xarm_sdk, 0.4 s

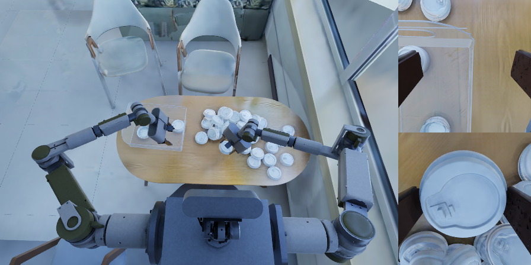R 457 -97 90, 0 30 -96, 74 64 20, 76. L 469 211 200, 1 -34 -94, -100 5 -3, 84. Camera -18 35 1268, 43 2 -90, 3 -100 -1
right.set_servo_cartesian([457.3, -96.6, 90.5, 168.3, -12.7, 133.5])
right.set_gripper_position(764)
left.set_servo_cartesian([469.0, 210.7, 199.7, -178.5, -20.0, -93.4])
left.set_gripper_position(850)

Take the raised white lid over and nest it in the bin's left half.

right.set_servo_cartesian([456.5, -88.3, 111.6, 156.9, -19.9, 142.8])
right.set_gripper_position(355)
left.set_servo_cartesian([465.3, 186.7, 201.0, -178.4, -28.6, -93.1])
